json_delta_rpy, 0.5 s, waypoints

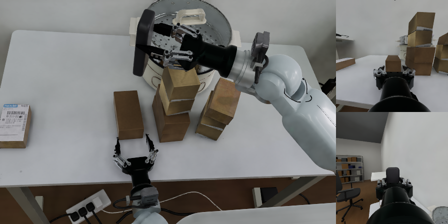R 496 121 437, 34 94 1, 94 -34 0, 62. L 470 121 37, 99 10 -10, 10 -99 1, 83. Camera 8 202 915, 52 -19 -83, -11 -98 16

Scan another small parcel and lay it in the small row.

{"right": {"position": {"x": -0.1, "y": -0.1, "z": -0.3}, "grip": 0.26}, "left": {"position": {"x": 49.8, "y": 6.7, "z": -4.0}, "rotation": {"roll": 0.1, "pitch": -0.2, "yaw": 0.1}, "grip": 1.00}}
